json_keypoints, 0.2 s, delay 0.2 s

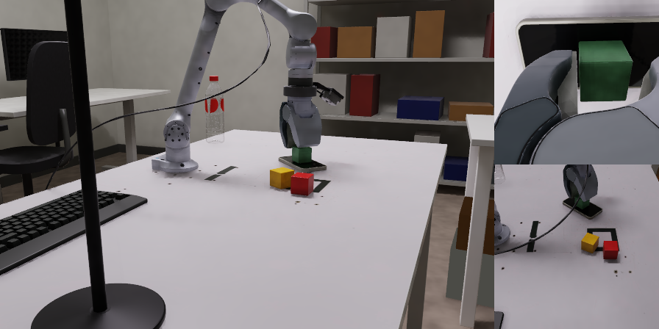R 291 151 59, -1 -1 -100, 72 -70 0, 56. Camera 650 -1053 304, -38 89 -23, 92 39 -1
{"arm": {"points": [292.2, 152.3, 178.5, 263.7, 177.9, 58.6, 318.1, 124.7, 58.5]}}

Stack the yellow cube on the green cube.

{"arm": {"points": [293.6, 152.8, 201.3, 265.8, 179.8, 81.3, 321.2, 125.5, 81.3]}}
